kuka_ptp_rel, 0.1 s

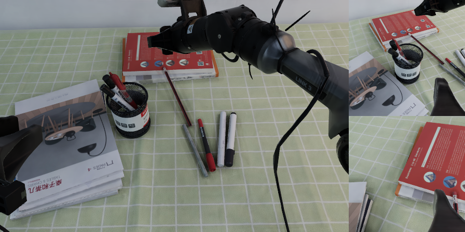R joints 33 129 -119 9 28 5, 538 67 166, 64 48 -60, 44 -87 -23, 29. L joints -24 34 -46 -1 42 -2, 200 209 306, 83 -35 -42, -39 -92 0, 26. Camera 21 32 558, 62 3 -78, 2 -100 -3

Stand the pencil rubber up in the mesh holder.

R: PTP_REL {A1 -0.79, A2 1.46, A3 -1.74, A4 1.59, A5 2.78, A6 -1.36}
R: GRIP(30.0)
L: GRIP(27.1)
